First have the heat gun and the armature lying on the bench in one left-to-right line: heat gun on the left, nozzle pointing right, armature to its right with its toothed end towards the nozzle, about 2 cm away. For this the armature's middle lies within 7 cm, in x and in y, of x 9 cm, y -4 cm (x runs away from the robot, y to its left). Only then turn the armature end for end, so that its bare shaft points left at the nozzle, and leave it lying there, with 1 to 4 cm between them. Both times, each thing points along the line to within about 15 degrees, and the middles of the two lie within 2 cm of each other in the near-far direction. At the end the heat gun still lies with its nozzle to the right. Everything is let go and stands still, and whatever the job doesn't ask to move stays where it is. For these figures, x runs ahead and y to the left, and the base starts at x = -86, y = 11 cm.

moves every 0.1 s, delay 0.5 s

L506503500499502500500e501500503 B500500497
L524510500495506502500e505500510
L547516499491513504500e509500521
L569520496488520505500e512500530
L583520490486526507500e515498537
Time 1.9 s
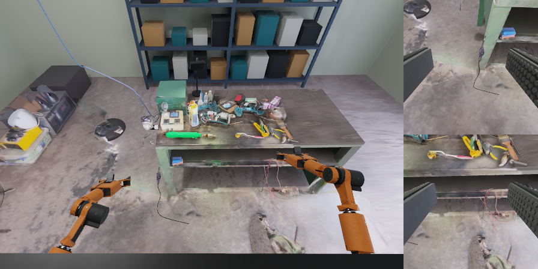C546 R601685396500564577600501500072e606648256 L404707374500569573600498502073e400651238 E500547

L590516483485532509500e518495543
L590511474484537511500e520492547
L582504467485541513500e521489549
L569498463486543515500e522486548
L553493462487542516500e522483547
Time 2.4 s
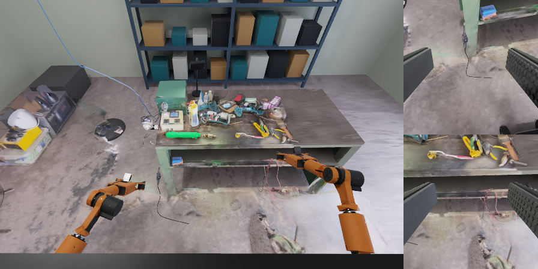C546 R601685396500564577600501500072e606648256 L430715371513581557596505473073e404650249 E500547

L536488465489539516500e520482542
L521486470491535515500e518482536
L510485476492529513500e515484529
L503487484494522510500e512487521
L501492492497513506500e508492512
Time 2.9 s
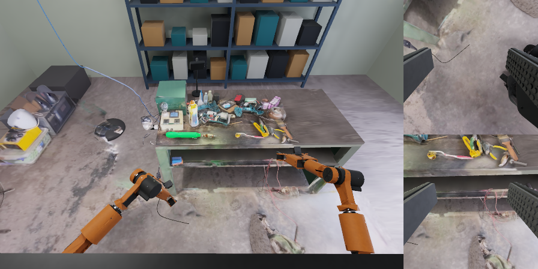C546 R601685396500564577600501500072e606648256 L469718353517597518548508413073e413645271 E500547

L501497498499504502500e504497505
hold
L502500501
hold
hold
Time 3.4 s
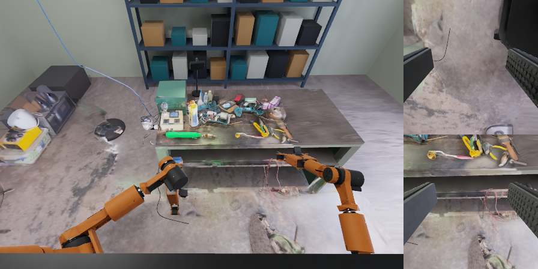C546 R601685396500564577600501500072e606648256 L473712341500600501502501400073e420638285 E500547

R490505499498498499500e497500503
R463519496493491498500e489499510
R427534490487481495500e478498519
R397543481483472492500e469495527
R380543468481465489500e461492533
R376537454480459487500e456487536
R385529444480455484500e454483537
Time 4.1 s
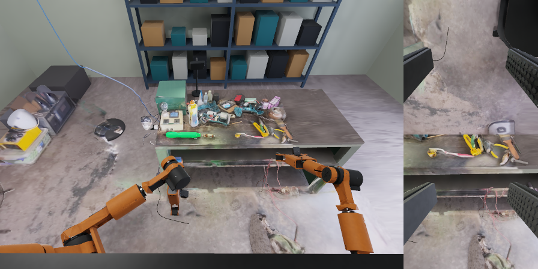C546 R596689395497568573600499505072e602647259 L474712341499600500501500400073e420637286 E500547

R404519438482454482500e454479536
R428510438484456481500e457477531
R452503444487460482500e461477526
R473497456489467484500e468479521
R487495469492476487500e476483516
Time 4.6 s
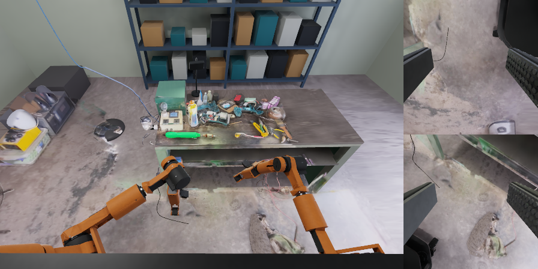C546 R537711374478591534572492569072e585642273 L474712341499600500501500400073e421637286 E500547

R495495483496486492500e485489509
R498498494498495497500e494495503
hold
hold
hold
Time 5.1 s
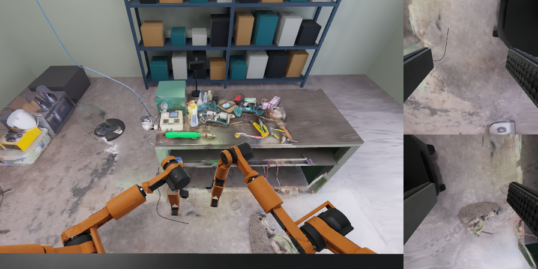C546 R514713348496600501511499599072e567633286 L474712341499600500501500400073e421637286 E500547

hold
B505500501
B510500501
B515500500
B519500500
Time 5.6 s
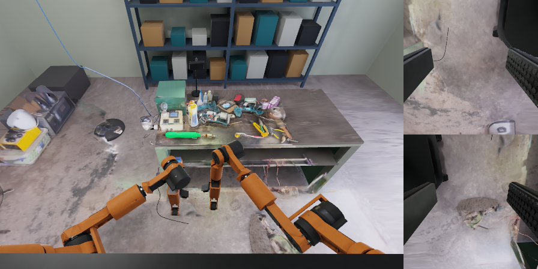C546 R514712346499600499506501600072e564631289 L474712341499600500501500400073e421637287 E500547

B520500500
B520501500
B520501500
B520501500
B520501500
B520501500
B520501500
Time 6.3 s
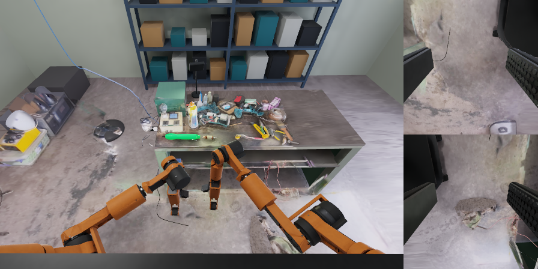C546 R514712346499600499506501600072e564631288 L474712341499600500501500400073e421637286 E500547

B520501500
B520501500
B520502500
B520502500
B520502500
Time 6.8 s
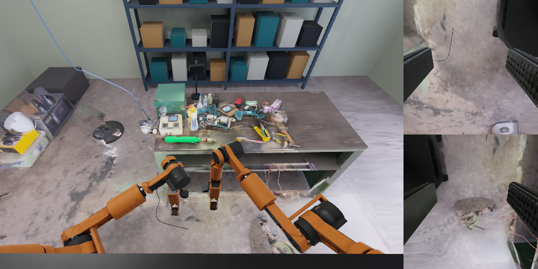C546 R514712346499600499506501600072e564631288 L474712341499600500501500400073e421637286 E500547

B520501500
B520501500
B520501500
B520501500
B520501500
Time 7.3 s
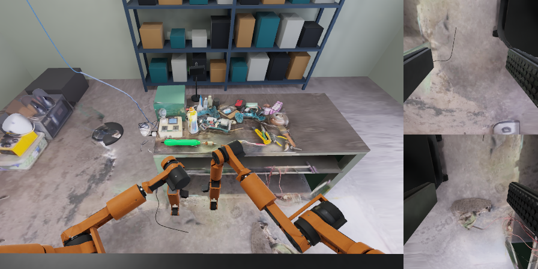C546 R514712346499600499506501600072e564631288 L474712341499600500501500400073e421637286 E500547

B520502500
B520502500
B520502500
B520501500
B520501500
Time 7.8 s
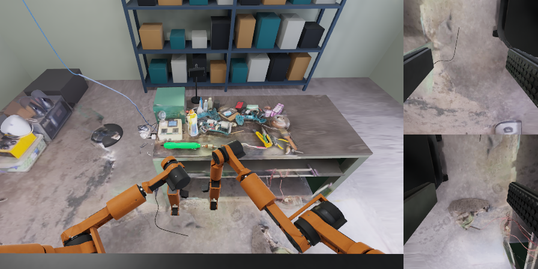C546 R514712346499600499506501600072e564631288 L474712341499600500501500400073e420637286 E500547

B520501500
B520501500
B520501500
B520502500
B520502500
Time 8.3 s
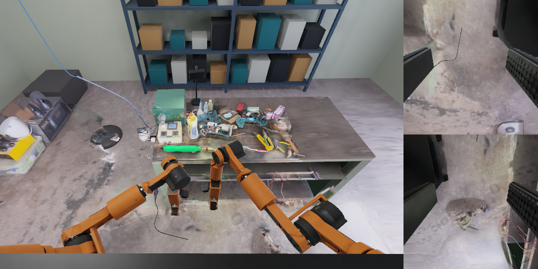C546 R514712346499600499506501600072e564631288 L474712341499600500501500400073e421637286 E500547

B520502500
B520502500
B520501500
B520501500
B520501500
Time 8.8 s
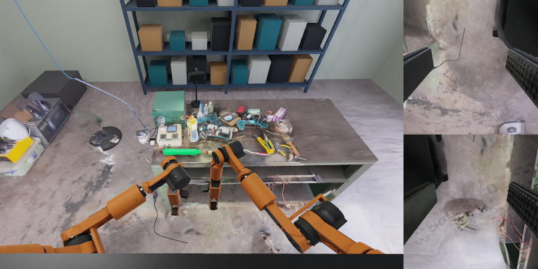C546 R514712346499600499506501600072e564631288 L474712341499600500501500400073e421637286 E500547

B520501500
B521501500
B521502500
B520502500
B520502500
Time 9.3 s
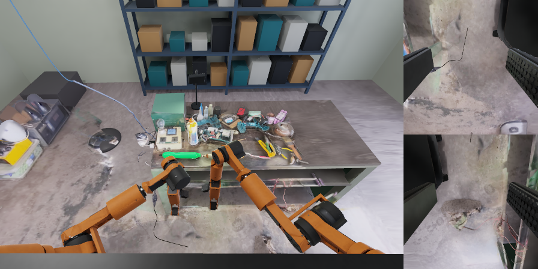C546 R514712346499600499506501600072e564631288 L474712341499600500501500400073e421637286 E500547

B520501500
B520501500
B520501500
B520501500
B520501500
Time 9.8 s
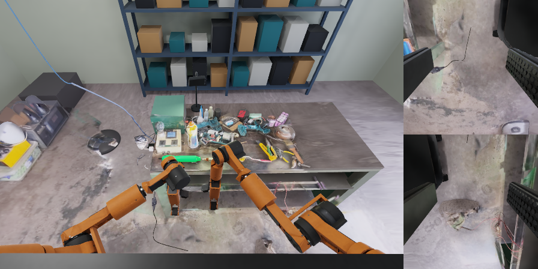C546 R514712346499600499506501600072e564631288 L474712341499600500501500400073e421637286 E500547

B520502500
B520502500
B520502500
B520502500
B520501500
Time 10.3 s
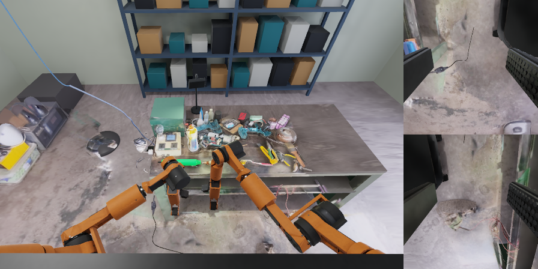C546 R514712346499600499506501600072e564631288 L474712341499600500501500400073e420637286 E500547

B520501500
B520501500
B520501500
B520501500
B520502500
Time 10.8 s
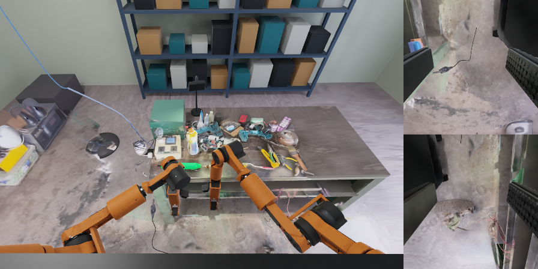C546 R514712346499600499506501600072e564631288 L474712341499600500501500400073e421637286 E500547

B520502500
B520502500
B520501500
B520501500
B520501500
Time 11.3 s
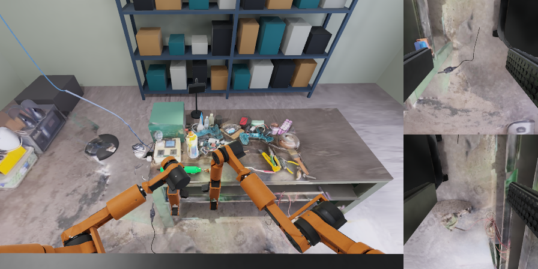C546 R514712346499600499506501600072e564631288 L474712341499600500501500400073e420637286 E500547

B520501500
B521501500
B521502500
B521502500
B520502500
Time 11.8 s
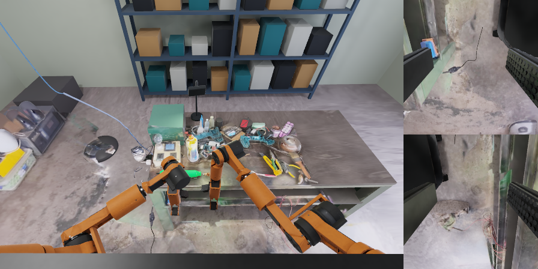C546 R514712346499600499506501600072e564631288 L474712341499600500501500400073e421637286 E500547

B520501500
B520501500
B520501500
B520501500
B520501500
